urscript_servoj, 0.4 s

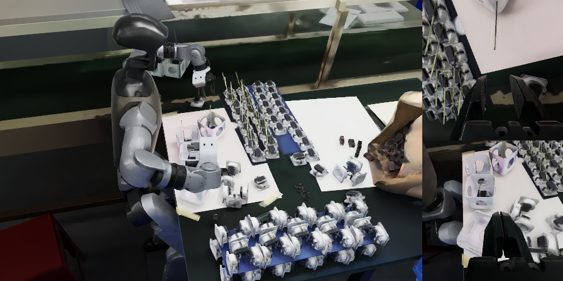R joints 43 -94 -20 -17 57 -17 58, 167 -166 142, 13 81 -57, 98 -17 -3, 0. L joints -24 78 -18 8 1 -21 -70, 261 249 76, 21 -30 -93, -91 30 -30, 29. Camera 21 -893 933, 16 71 -69, 98 -21 1
servoj([0.7464, -1.6481, -0.3427, -0.2914, 0.9979, -0.2901, 1.0106]) # right
rq_move(255) # right
servoj([-0.4169, 1.3695, -0.3071, 0.1373, 0.0246, -0.3646, -1.2189]) # left
rq_move(164) # left

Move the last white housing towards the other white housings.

servoj([-0.3032, 1.4458, -0.2270, 0.1929, 0.1817, -0.5152, -1.3224]) # left
rq_move(167) # left
